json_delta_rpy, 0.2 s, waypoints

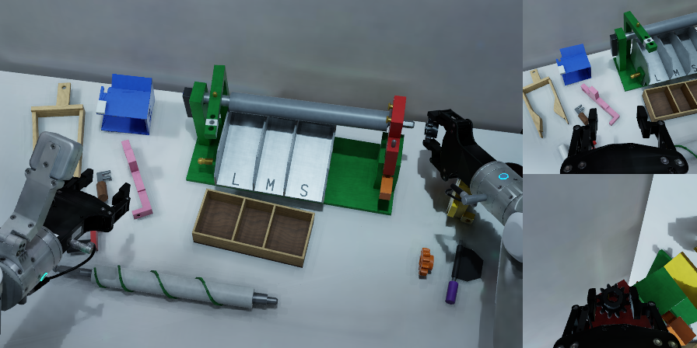R 714 -169 132, 77 44 -46, -50 -4 -87, 38. L 526 253 191, 84 -22 -50, -25 -97 0, 46. Camera 103 -15 1043, 48 8 -87, 15 -99 0

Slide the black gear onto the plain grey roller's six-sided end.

{"right": {"position": {"x": 2.1, "y": 4.8, "z": 0.1}, "rotation": {"roll": 0.7, "pitch": 0.3, "yaw": 0.1}, "grip": 0.00}, "left": {"position": {"x": 0.0, "y": 0.0, "z": 0.1}, "rotation": {"roll": 0.0, "pitch": 0.0, "yaw": 0.1}, "grip": 0.66}}
